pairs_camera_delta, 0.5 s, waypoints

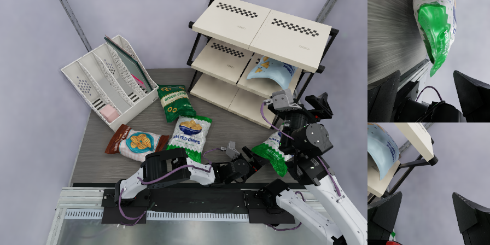R 388 -76 614, 36 -88 31, 51 -9 -85, 86. L 328 184 841, 80 -28 53, 26 -63 -73, 86. Camera 914, -2 -49 -87

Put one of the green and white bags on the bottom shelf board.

R: position x=+0 y=+0 z=+0 rotation rx=+0.0 ry=+0.1 rz=+0.0 grip=+1 | L: position x=+7 y=-16 z=-3 rotation rx=+0.7 ry=-0.9 rz=-5.3 grip=-1
